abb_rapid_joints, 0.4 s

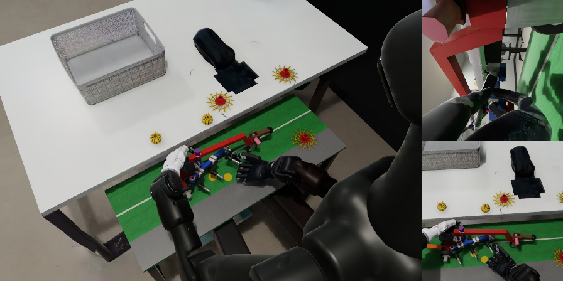R joints -13 6 20 15 85 17 -42, 442 20 -60, 85 51 9, 8 4 -100, 0, tips 0 96 164, -1 122 179, -14 93 121, -32 100 124, -51 106 119. L joints -23 17 -2 13 36 -1 -44, 463 137 -30, -10 -70 -70, 99 -15 1, 19, tips -3 103 162, -4 147 168, 12 111 112, 28 109 113, 48 110 110. Camera -14 345 882, 48 -26 -84, -47 -88 0
T_ROB_R: MoveAbsJ [-13.0,5.8,20.4,15.2,84.8,17.2,-41.9], vmax, fine, tool0;
T_ROB_R: g_MoveTo 0.0;
T_ROB_R: Set_thumb [0.1,96.4,163.5];
T_ROB_R: Set_index [-0.8,121.5,179.0];
T_ROB_R: Set_middle [-13.7,92.9,121.0];
T_ROB_R: Set_ring [-32.2,100.0,124.0];
T_ROB_R: Set_little [-51.2,106.1,119.0];
T_ROB_L: MoveAbsJ [-23.0,17.1,-1.7,13.1,36.4,-0.7,-44.3], vmax, fine, tool0;
T_ROB_L: g_MoveTo 19.1;
T_ROB_L: Set_thumb [-3.5,102.7,161.8];
T_ROB_L: Set_index [-4.3,146.6,167.7];
T_ROB_L: Set_middle [12.1,110.7,111.9];
T_ROB_L: Set_ring [27.7,108.9,113.2];
T_ROB_L: Set_little [48.2,110.0,110.4];

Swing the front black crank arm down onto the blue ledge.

T_ROB_R: MoveAbsJ [-16.7,4.0,23.6,18.4,87.1,13.7,-41.7], vmax, fine, tool0;
T_ROB_L: MoveAbsJ [-22.7,16.9,-1.5,12.6,36.7,0.0,-44.2], vmax, fine, tool0;
T_ROB_L: g_MoveTo 0.0;
T_ROB_L: Set_thumb [-3.5,102.3,161.9];
T_ROB_L: Set_index [-4.2,146.0,167.5];
T_ROB_L: Set_middle [12.1,110.7,111.8];
T_ROB_L: Set_ring [27.7,108.9,113.3];
